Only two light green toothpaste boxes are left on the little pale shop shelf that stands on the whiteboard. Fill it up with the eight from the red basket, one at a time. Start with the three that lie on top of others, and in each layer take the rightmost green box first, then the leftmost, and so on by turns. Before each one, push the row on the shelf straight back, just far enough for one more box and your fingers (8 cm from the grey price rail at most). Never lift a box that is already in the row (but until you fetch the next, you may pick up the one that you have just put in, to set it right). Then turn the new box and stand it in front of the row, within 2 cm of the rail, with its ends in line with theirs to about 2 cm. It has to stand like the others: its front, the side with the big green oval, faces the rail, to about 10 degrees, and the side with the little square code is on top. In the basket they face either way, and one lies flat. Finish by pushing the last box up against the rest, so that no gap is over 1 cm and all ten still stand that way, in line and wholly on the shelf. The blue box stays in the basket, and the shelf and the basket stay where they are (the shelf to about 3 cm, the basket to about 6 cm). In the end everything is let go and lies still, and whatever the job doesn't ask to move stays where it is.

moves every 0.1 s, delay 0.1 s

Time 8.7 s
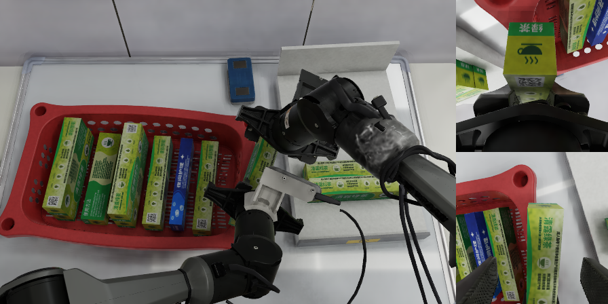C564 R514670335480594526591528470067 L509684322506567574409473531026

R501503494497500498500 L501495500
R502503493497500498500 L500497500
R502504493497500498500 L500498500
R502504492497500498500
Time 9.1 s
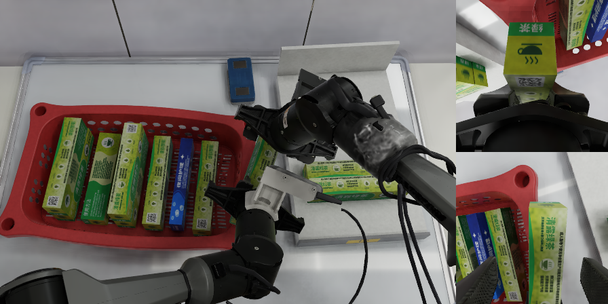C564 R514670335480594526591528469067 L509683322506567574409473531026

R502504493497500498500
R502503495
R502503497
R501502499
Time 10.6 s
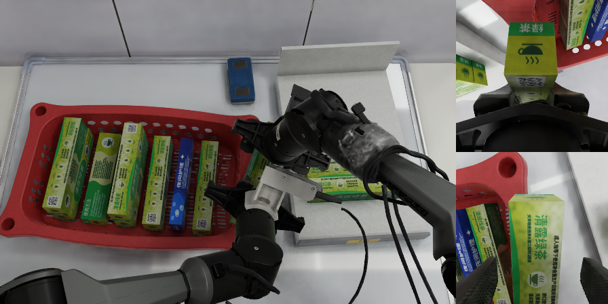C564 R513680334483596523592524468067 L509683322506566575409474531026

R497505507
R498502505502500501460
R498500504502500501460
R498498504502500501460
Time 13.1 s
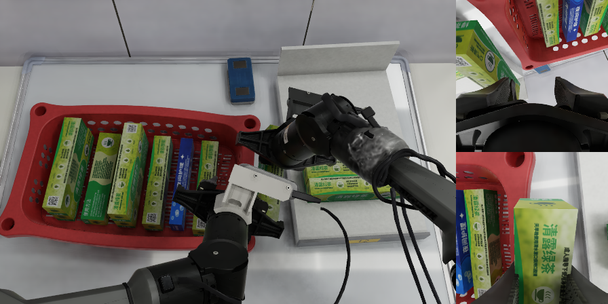C564 R516681332479596521597523491026 L497670316506570571406479529054

R515501476500475495490 L462503502491500496500
R515501477500475495490 L464506503492500496500
R515501478500475495490 L464508504492500497500
R515502478500475494490 L464511504493500497500
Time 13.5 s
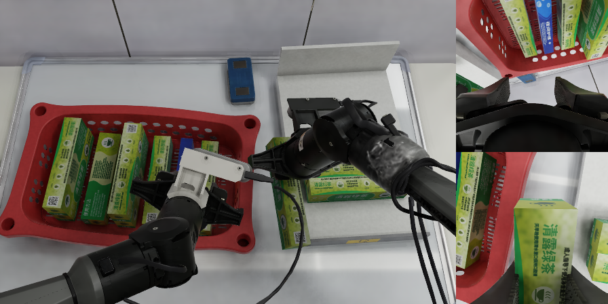C564 R520680326479596517597519518026 L482670318506576565405485526054

R515503478500475494490 L464512505493500497500
R515504478500475495490 L465513505494500497500
R516504478500474495490 L465512505494500497500
R516505477499474495490 L466511504495500497500
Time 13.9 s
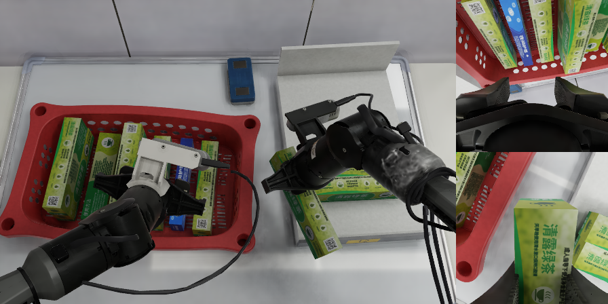C564 R525680320479597513589513543026 L468673320505580559403489524054

R516505477499474495490 L465511504496499497500
R517506475499475495490 L465510504497499497500
R517507474498475496490 L465510504497498497500
R518508473498475496490 L465509504497498497500
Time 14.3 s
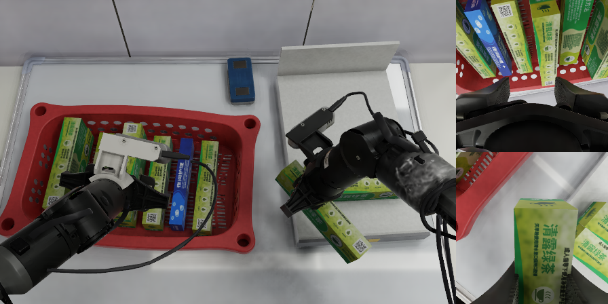C564 R530681315481598508575509566026 L454676322504583555402491520054

R518509473497475496490 L465509504497498497500
R518510475497474496490 L465509505498498496500
R518510477497474496490 L465509506498498496500
R518511480498474497490 L465510507499498496500
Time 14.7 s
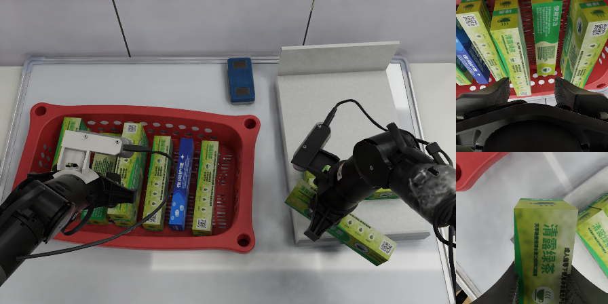C564 R535683308483598503554507584026 L441679323503586552401494516054

R518512483499475497490 L465510508499498496500
R518512489500475496490 L466510508500497496500
R516512493500477496490 L469509508501497497500
R513510496500482496490 L477509507501498498500
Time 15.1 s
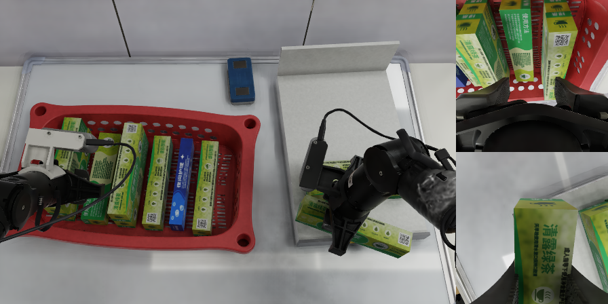C564 R540686305484599500531505595026 L428681325503587550401497512054

R513511499500484495490 L482511506501498498500
R513512501500485495490 L485512506
R513513502500486495490 L487512506501499498500
R511512502500488496490 L490511505
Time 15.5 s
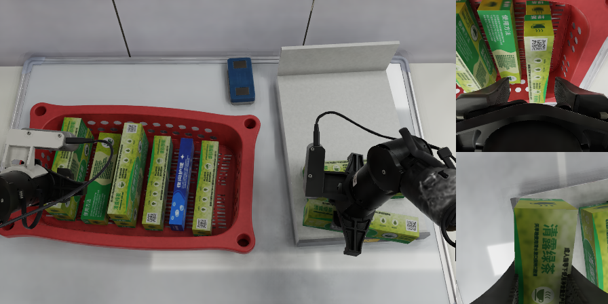C564 R543687307487599500515502599026 L421683326504587550400499509054

R510512501500490496490 L495508504
R509513500499491496490 L499506504
R509513500499492496490 L500505503
R509513500499492496490 L501504503
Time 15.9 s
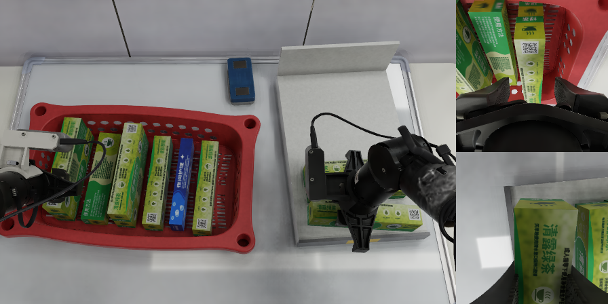C564 R546689309490599501505499600026 L419685326504586550400499510054

R508513500499492497490 L501504503
R507512499498493497490 L501504503
R506510497498495497490 L501504502
R505508496498497498490 L501502501
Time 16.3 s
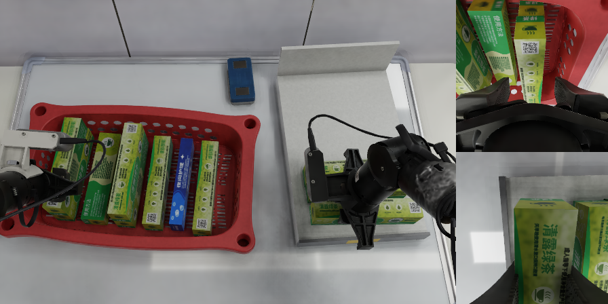C564 R547691310491600502498498600026 L419685327504586551400500509054

R504507495498498498490
R503507495497498498490
R503507494497498498490
R503507494497499498490
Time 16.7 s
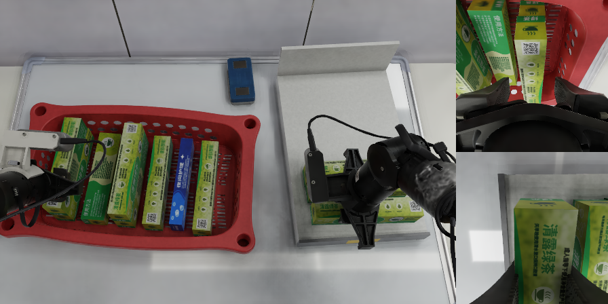C564 R547691310492600502497498600026 L419686327505586551400500509054

R503505495
R502503497
R501502498
R500501498
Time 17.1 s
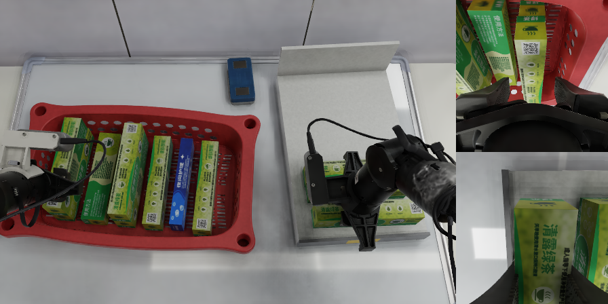C564 R548692309493600500497500600026 L419686327505586551400500509054

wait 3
R501510500500499500490
R502519500500498499490
R502523500
R501521502
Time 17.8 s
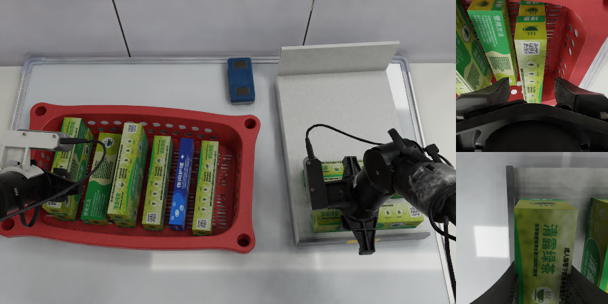C564 R549696308494600498495502600026 L419686327505586551400500509054

R500514503
R500508503
R500505503501500501525
R500505503501501501525
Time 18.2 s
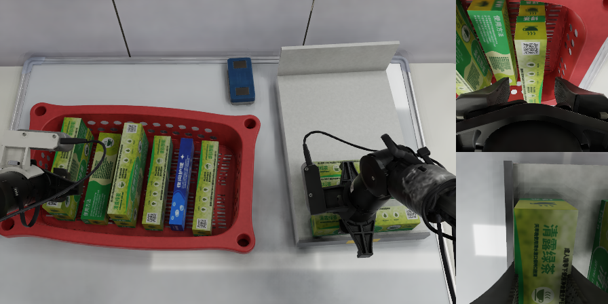C564 R549700308494600498494501600029 L419686327505586551400500509054

R500504503501501501518
R499502501
hold
hold
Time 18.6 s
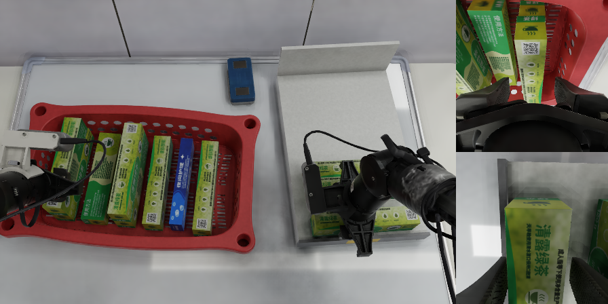C564 R549701309494600499494500600050 L419686327505586551400500509054

hold
R500489500
R500477500
R500466499501503500500
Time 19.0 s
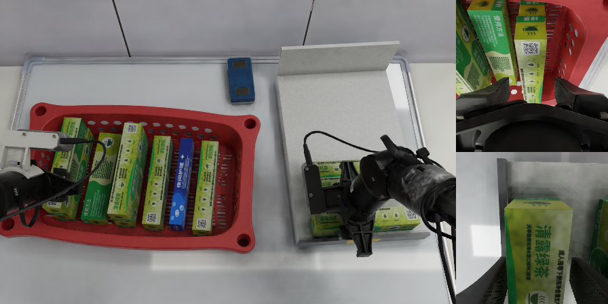C564 R549700309494600499494500600050 L419686327505586551400500509054

R500459499502506501500
R502468496503514501500
R503477494504520502500
R504486492505524502500
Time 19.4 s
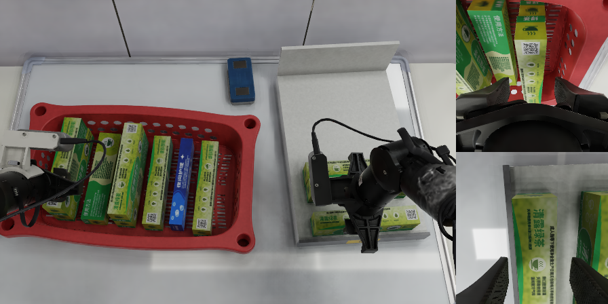C564 R549691309493600502503498600050 L419686327505586551400500509054

R504490489505525502500
R505492489505525502500
R504493492506525503500
R505493493506525503506
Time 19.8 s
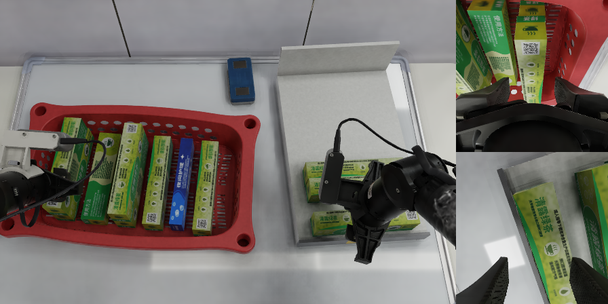C564 R551689304493599507530496595050 L419686327505586551400500509054

R505494493506525503506
R505495492506526503506
R505496492506526504500
R506497492506526504500
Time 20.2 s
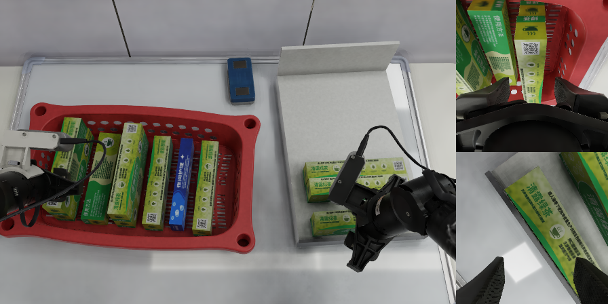C564 R552688301493599513555493583057 L419686327505586551400500509054

R506497493506525504500
R506498494506525504505
R506500494506525505505
R506502495506525505506
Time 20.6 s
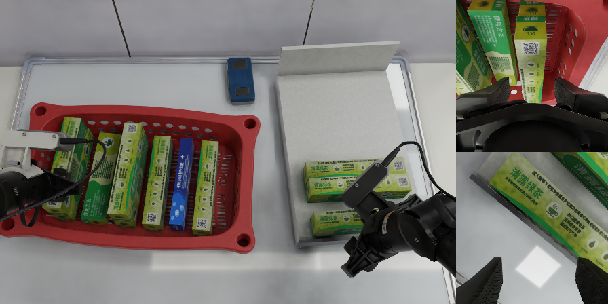C564 R554689298495598519576492564060 L419686327505586551400500509054

R506503496506525505500
R505505499507525505500
R505507501507526506500
R505508503506524506500
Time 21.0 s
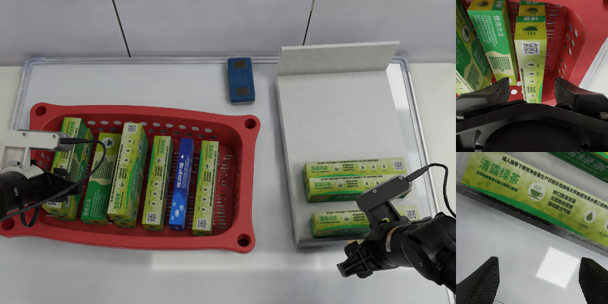C564 R556692295497597524591493540065 L419686327505586551400500509054

R504507504506520505500
R503505505505516504500
R502503505505511503500
R501503505504509503500
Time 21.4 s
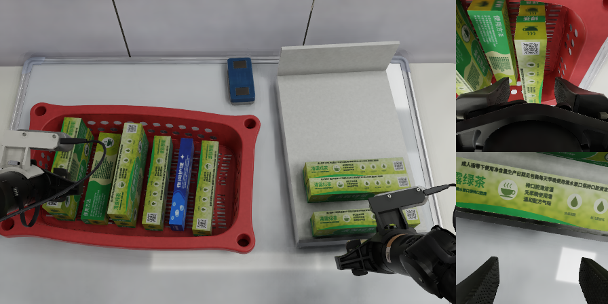C564 R558695296499596529598496519065 L419686327505586551400500509054

R501504505504509503500
R502505505503510503500
R502505504503509503500
R501503504502506502500
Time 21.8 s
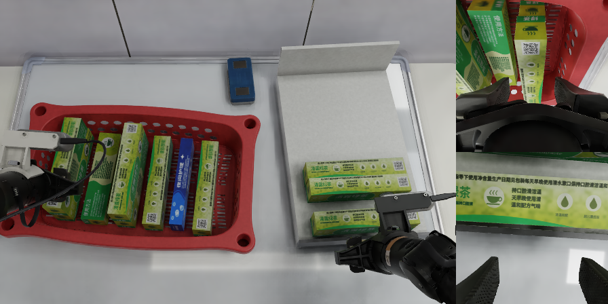C564 R558697297499595532600498509065 L419686327505586551400500509054

R501501503502503501500
R500500503
R501499502
R500499502
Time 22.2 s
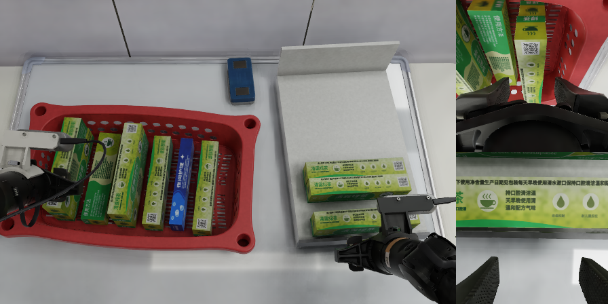C564 R559698297499594533600500505065 L419686327505586551400500509054

R500499502
hold
hold
hold
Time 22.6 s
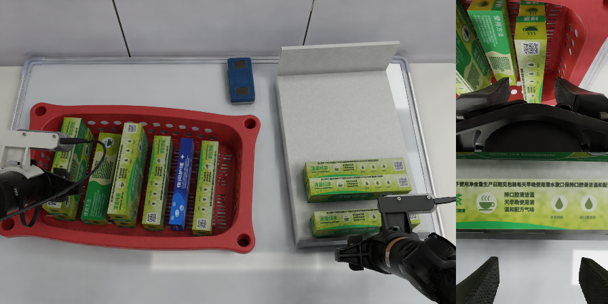C564 R559698297499594533600499505065 L419686327505586551400500509054

hold
R500504507 L499507500500499500500
R499509514 L499514501
R499507523 L499521501
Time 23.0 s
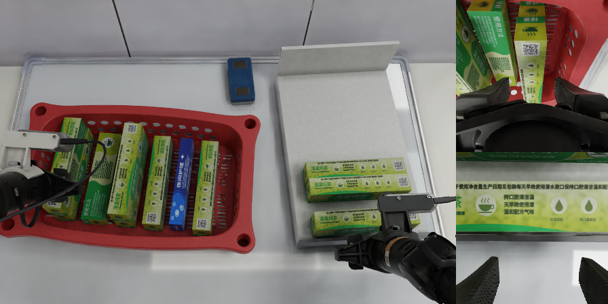C564 R559698298499594534600500504065 L419687327504586551400500508054

R498503529 L500524501
R498498533 L500522502
R497497534 L500521502
R497497534 L499516502
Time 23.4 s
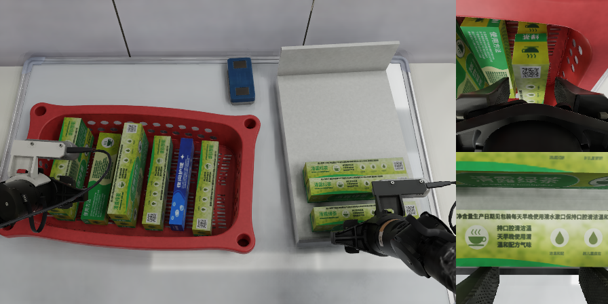C564 R559701306500595532600499504065 L419694326504587550400500508054

R496496535 L499513502
R497496531 L499508502
R497496528 L499506501
R497495520 L499503501500500500460
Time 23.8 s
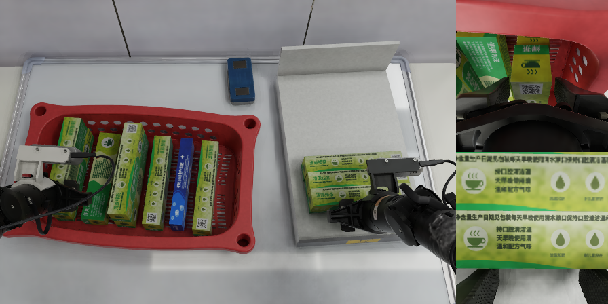C564 R558701314500595531600498504065 L419699327505586550400501508054

R497495513 L499502501500500500460
R498495509 L499501501500499500470
R498495508 L499500501500499500483
R498495507 L499500501500499500485
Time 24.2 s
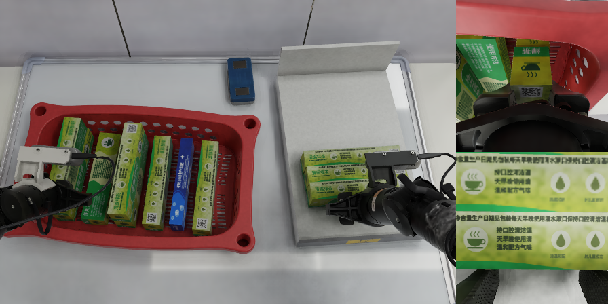C564 R558701317500595531600498505065 L419699327505586550400501509026

R498495507 L499500501500499500485
R498495506 L500500501500500500485
R498496505 L500490501
R499497504 L500481501
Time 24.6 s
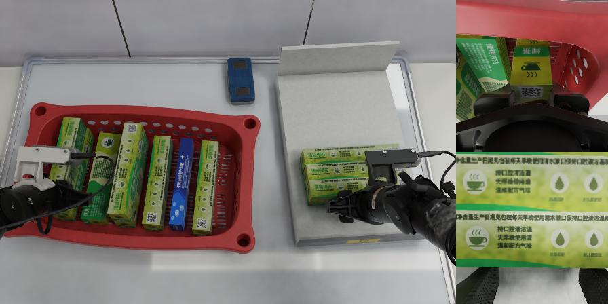C564 R558701318500595532600499504065 L419699327505586550400501508026

R499492494 L510471500
R499487484 L519463500
R494476489499502502500 L529461501
R490471494495504503500 L534462502502500501490
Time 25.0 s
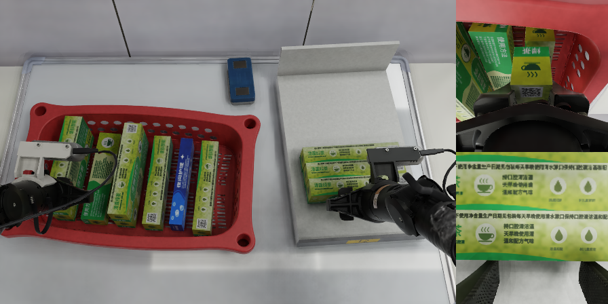C564 R557697318498593535600500505065 L422694326504588547400501508026

R485472503492505505500 L538465502
R481472510492504505500 L539467501503498501490
R478477514493502505500 L540469501504498502490
R477484515492501504500 L540471501505497502490
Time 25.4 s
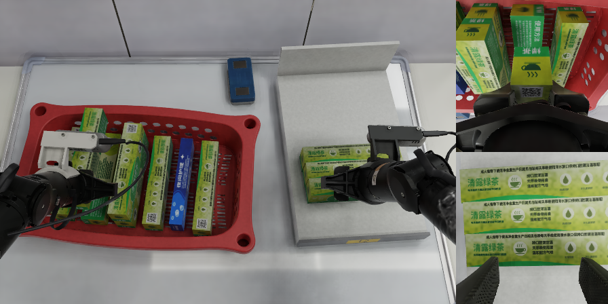C564 R551685324494594534600507499065 L434686325502589546400499507026

R475491515491501503500 L541475502506497502490
R473495517491501502500 L542479502506497502490
R471499516492501501500 L543486501505497502490
R469500515493501501500 L543491500505497502490
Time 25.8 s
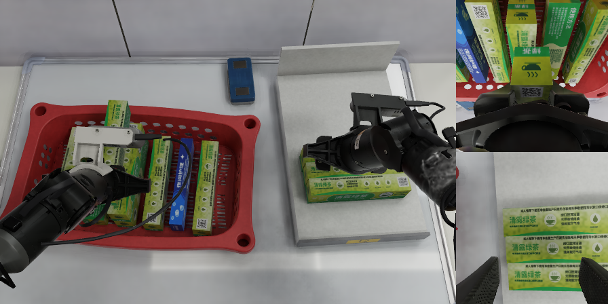C564 R543680333489595531599512498065 L448681325498587550400495505026

R467501512493500501500 L542495500506497502490
R465500510494500501500 L542497500507497503490
R463499505495499500500 L542500500508496503490
R461499501495498500500 L541501500509496503490
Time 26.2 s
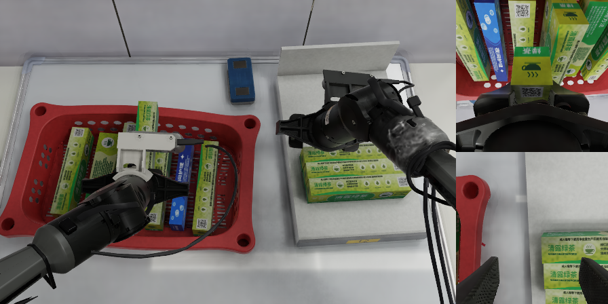C564 R531678341486595529599514499065 L462682325494584554400492502026

R460498496496498499500 L540503499509496502490
R461498495497497498500 L539503499510496502490
R461498493498497497500 L539504499510496503490
R462499493499498497500 L539505500511496503490
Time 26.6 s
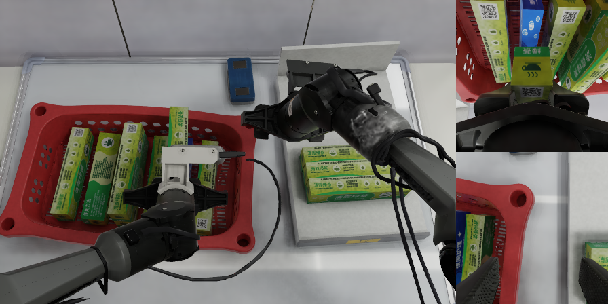C564 R516675343483594529599517503065 L476687323491580560401489499026

R463500492499498497500 L535504500511496502490
R464502491500499496500 L531503500511496502490
R478504491499499496500 L519497502508497501490
R481505491500500496500 L509492503506498501490
